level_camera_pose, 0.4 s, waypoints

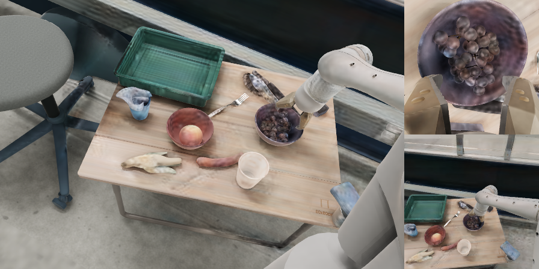R 368 761 610, -17 98 14, -75 -22 62, 93. Camera 859, 10 82 56, 99 -12 0
R592690402483598514425478562093

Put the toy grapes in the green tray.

R590700404482597514424478561092
